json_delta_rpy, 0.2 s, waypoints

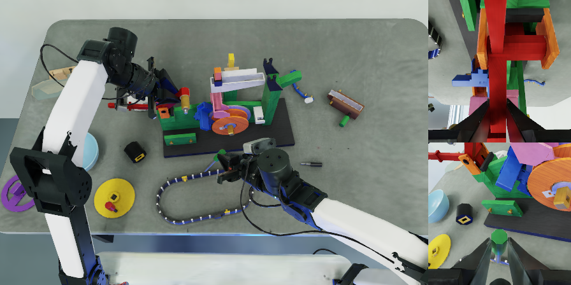R 292 -3 145, 58 67 -46, 46 -74 -50, 15. L 431 113 191, 8 -69 -72, 99 12 -1, 14. Camera -2 7 851, 43 2 -90, 2 -100 -1

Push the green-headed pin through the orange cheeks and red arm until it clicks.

{"right": {"position": {"x": 3.7, "y": 7.0, "z": 3.7}, "rotation": {"roll": -0.9, "pitch": -3.6, "yaw": 1.7}, "grip": 0.00}, "left": {"position": {"x": 0.0, "y": -0.2, "z": 0.2}, "rotation": {"roll": 0.0, "pitch": 0.1, "yaw": 0.0}, "grip": 0.00}}
